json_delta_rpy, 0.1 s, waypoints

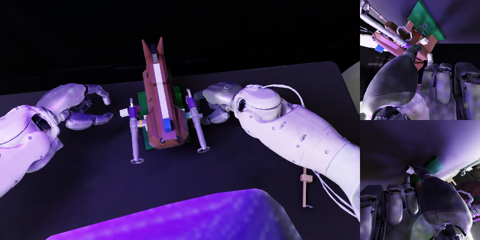R 543 -96 23, -2 39 -92, -100 -5 0, 26, tips -48 -74 194, -45 -111 199, -27 -77 97, -7 -80 92, 12 -87 82. L 529 146 145, 7 -63 -77, 99 10 0, 25, tips -47 74 189, -44 112 194, -27 81 96, -7 82 90, 12 88 79. Camera 173 13 798, 42 -6 -91, -13 -99 0

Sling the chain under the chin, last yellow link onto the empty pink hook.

{"right": {"position": {"x": -2.0, "y": 0.3, "z": -4.0}, "rotation": {"roll": 0.0, "pitch": 0.0, "yaw": 0.1}, "grip": 0.30, "thumb": {"thumb_x": 0.4, "thumb_y": -0.9, "thumb_z": -0.3}, "index": {"index_x": 0.4, "index_y": 1.0, "index_z": -0.3}}, "left": {"position": {"x": 0.4, "y": 0.5, "z": -0.2}, "rotation": {"roll": 0.6, "pitch": -0.3, "yaw": -0.3}, "grip": 0.30, "thumb": {"thumb_x": 0.3, "thumb_y": 0.6, "thumb_z": -0.2}, "index": {"index_x": 0.2, "index_y": -0.6, "index_z": -0.2}, "middle": {"middle_x": 0.1, "middle_y": -0.1, "middle_z": 0.1}}}
